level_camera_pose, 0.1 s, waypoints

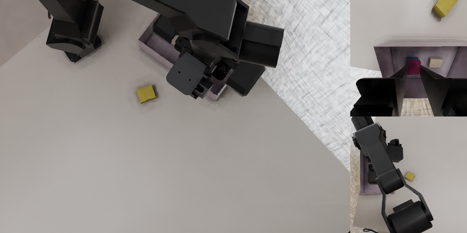R 57 962 258, 4 100 6, -80 0 59, 22. Camera 1002, 0 99 16, 100 0 0
R514740315504600506420500559022

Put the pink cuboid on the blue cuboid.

R514742315504600506419500559018
